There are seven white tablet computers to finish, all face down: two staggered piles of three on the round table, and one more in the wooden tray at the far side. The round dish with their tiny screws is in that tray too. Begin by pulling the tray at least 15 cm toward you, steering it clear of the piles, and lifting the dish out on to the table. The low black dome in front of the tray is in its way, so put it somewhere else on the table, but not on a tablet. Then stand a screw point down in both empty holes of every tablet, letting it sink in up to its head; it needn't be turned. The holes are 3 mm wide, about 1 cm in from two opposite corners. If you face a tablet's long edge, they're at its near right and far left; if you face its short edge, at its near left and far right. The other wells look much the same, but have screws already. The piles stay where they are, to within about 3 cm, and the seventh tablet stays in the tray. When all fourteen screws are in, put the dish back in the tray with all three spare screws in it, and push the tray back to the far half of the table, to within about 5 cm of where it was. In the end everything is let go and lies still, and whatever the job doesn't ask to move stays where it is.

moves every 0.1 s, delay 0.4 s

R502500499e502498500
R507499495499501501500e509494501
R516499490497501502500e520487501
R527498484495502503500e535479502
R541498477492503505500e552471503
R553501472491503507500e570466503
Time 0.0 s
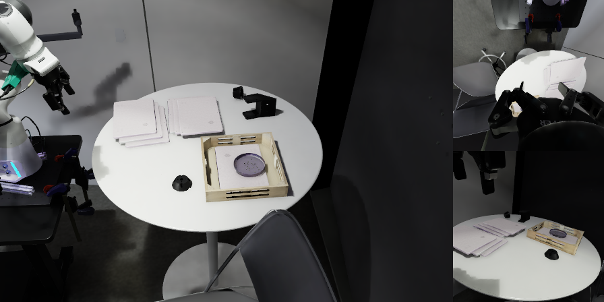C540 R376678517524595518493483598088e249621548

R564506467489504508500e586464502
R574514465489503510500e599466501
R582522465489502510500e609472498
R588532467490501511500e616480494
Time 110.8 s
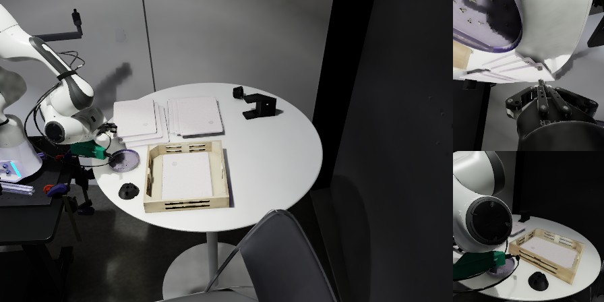C540 R390732564523554581404499528002e302608548

R504518497
R504515498
R505512498
R505511497498498499498
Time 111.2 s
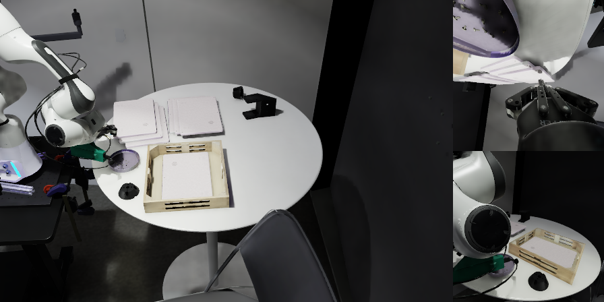C540 R390735564523553581404498529002e304608547

R505510497498498499498
R505510497498498499498
R505509498
R504507499
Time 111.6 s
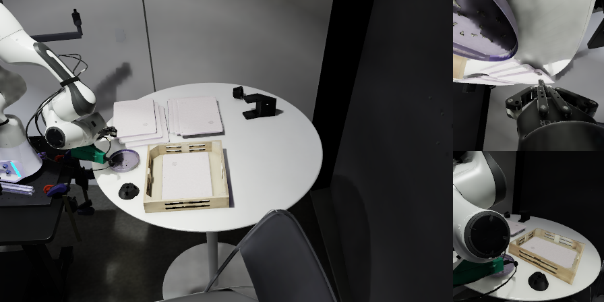C540 R389736564523553582404498529002e306609546

R503505500
R502502500
hold
R500499500
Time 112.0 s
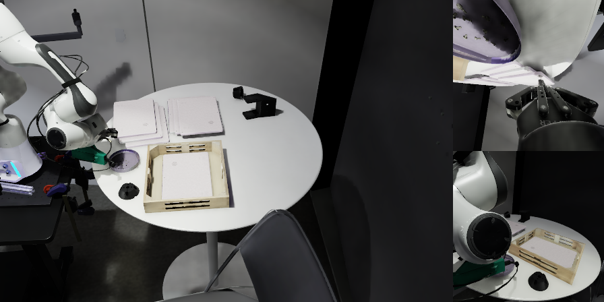C540 R390738564523554581404499528002e308609545

R499499500
hold
R499500500
hold
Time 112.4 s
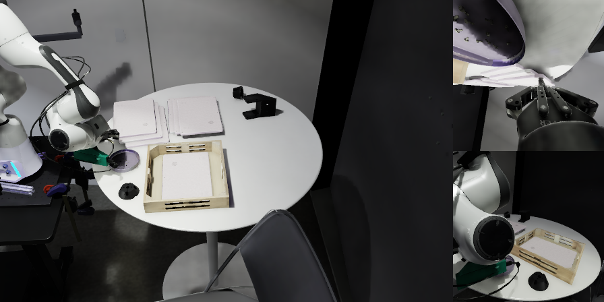C540 R391739564522554581404499527002e310609544

R499500500
R499501499
hold
R499501499
R499502499
R499502499
R499502499
R499502499
R499502499
R499502499
R500502499
hold
R500502499
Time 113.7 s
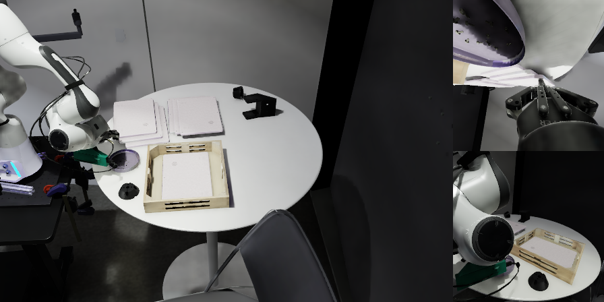C540 R391740564523554581404499527002e310609544

hold
hold
hold
hold
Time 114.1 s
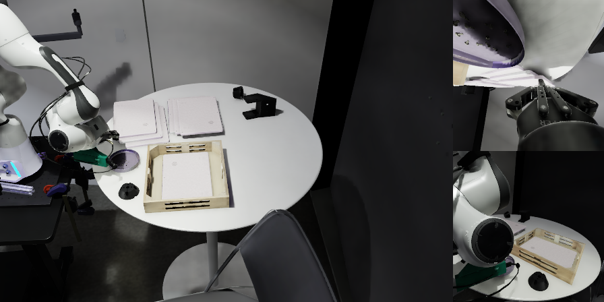C540 R391740563523554581404499527002e310609544

R500501499500500500514
R500501499500500500505
hold
R500500500500500500495
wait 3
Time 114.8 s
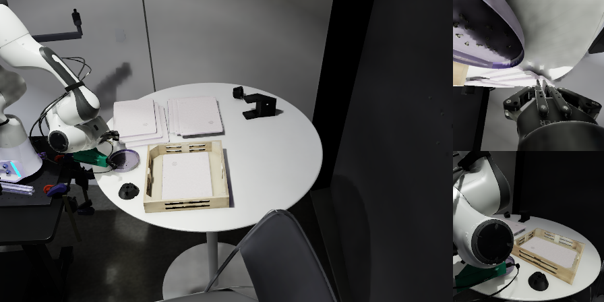C540 R390740563523554581404500527009e311610544

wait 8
R500491497e491498503
R498473490e475495509
R496464487e467494512
R496465488e468494512
R496470493
R495479498
R494485502
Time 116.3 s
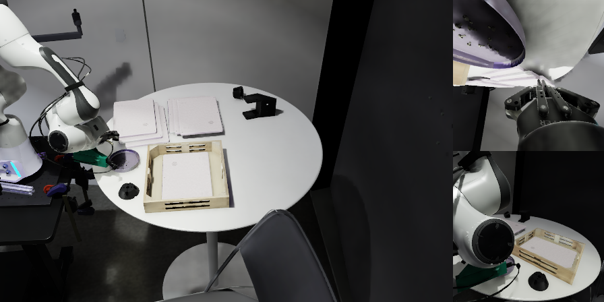C540 R391740562523554581404500527007e310609544

R493489503
R493489503
R494490502
R496492501
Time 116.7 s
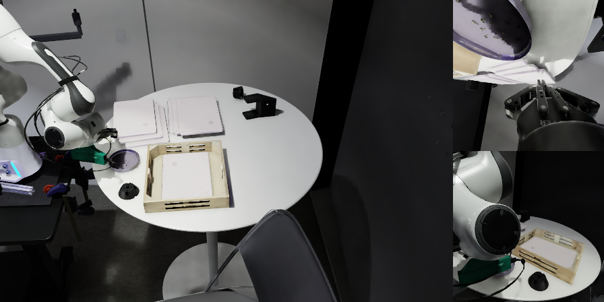C540 R391734559524554580404502528007e306609545

R497495500
R498498500
hold
hold
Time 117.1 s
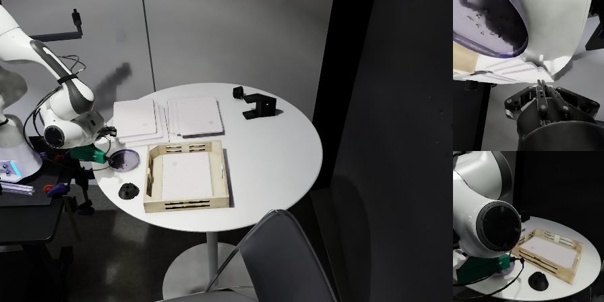C540 R390732560523554581404500527007e304608546

R501502500
R501502500
R502502500
R502502500
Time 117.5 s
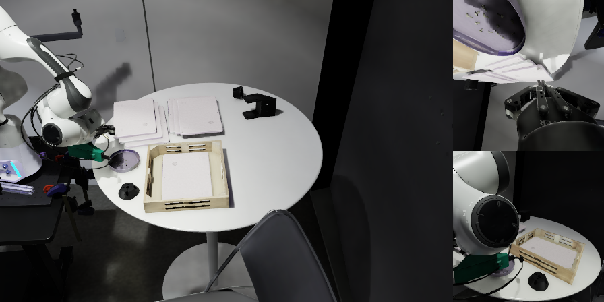C540 R389731560523554581404500528007e302608547

R502502500
R502502499
R502502499
R502501499
R502501499
R502501499
R502501499
R502500499
R502500499
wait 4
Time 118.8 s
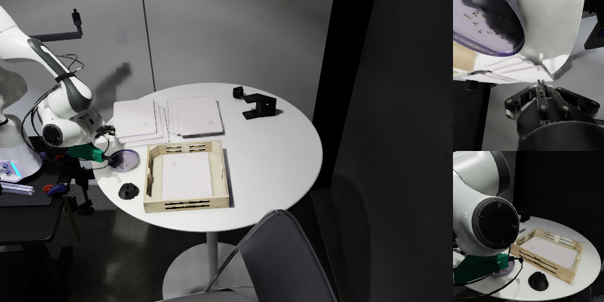C540 R389732560523554581404499527007e302608547

R501500498497499500500
R502501497495497501500
R504502493490493502500
R506503489485490503500
R509504486480488505500
R511504485478487505500
R512504485477486504500
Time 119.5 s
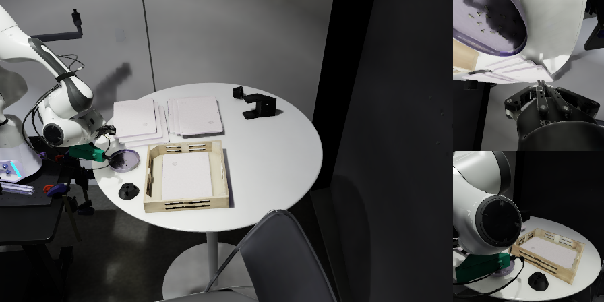C540 R390731559522555581403500526007e303608547

R513504485476486504500
R513504485476486503500
R514504485476487502500
R514504485477487500500
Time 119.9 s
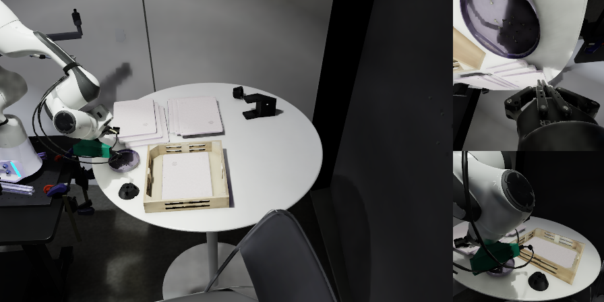C540 R391733555510569572401501513007e303608548

R514505485477487499500
R513505485477487498500
R513505485477487497500
R514504485477487496500
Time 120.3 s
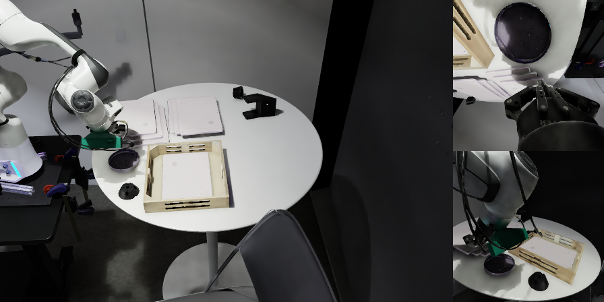C540 R394733550499584555400501497007e304608549

R514503485477487495500
R513503486478488494500
R512502488480489493500
R509501492484492494500
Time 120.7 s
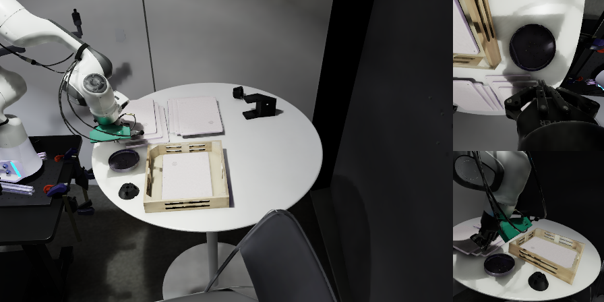C540 R397735544493594534402500481007e304608551

R506503494487494494500
R504503495489495494500
R502503496491497495500
R501504498493498496500
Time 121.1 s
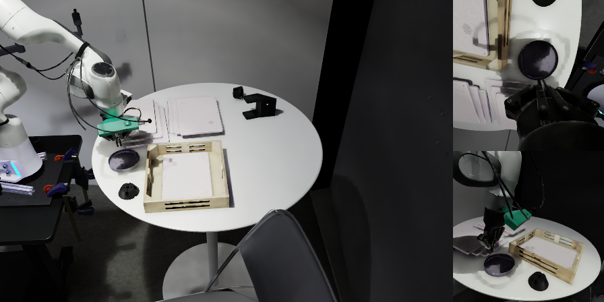C540 R401736539495599513406499467007e305608552

R500504500495500497500
R500504502497501497500
R500504502498502497500
R501503502498502498500
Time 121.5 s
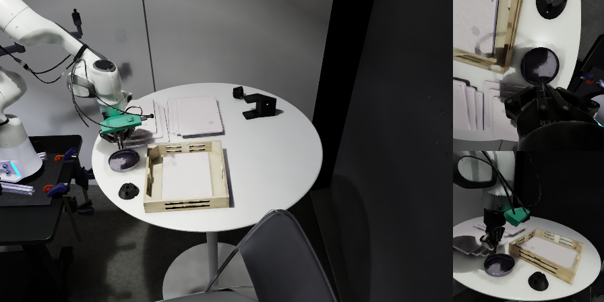C540 R402737537497600504408499460007e305608553

R501502503498502498500
R501501502498502498500
R502500502498502498500
R502500502498502498500
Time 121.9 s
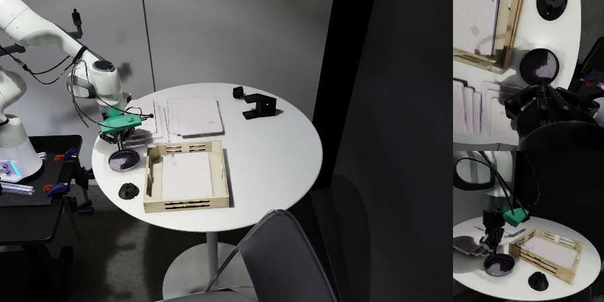C540 R402739537498600502409499459007e305608553

R501500503
R500500503
R499500502
hold
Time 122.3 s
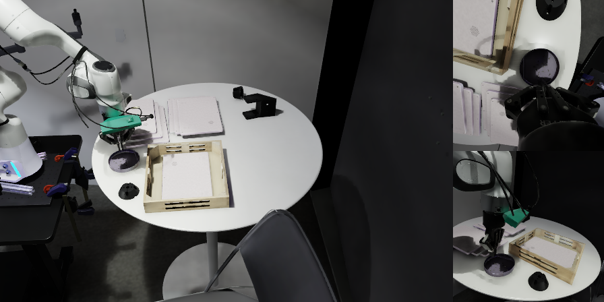C540 R402739536499600502408499460007e305608553

R499498499
R499498499
R499498499
R499498499
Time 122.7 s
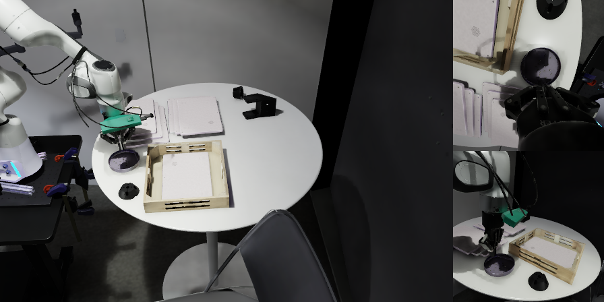C540 R403739537500600501408500461007e305608553

R499498499
R499498499
hold
hold
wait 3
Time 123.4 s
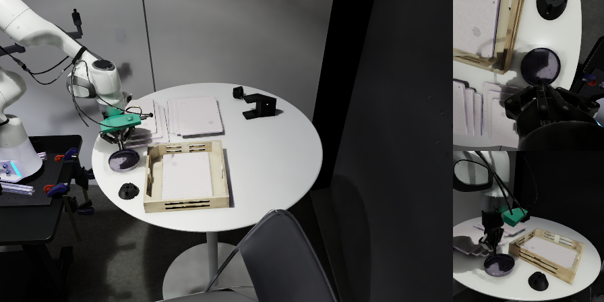C540 R403739537500600500408500461007e304608553

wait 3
R499508501
R499515501
R499520501
R502520500
R504520501
R505518501
R506517501
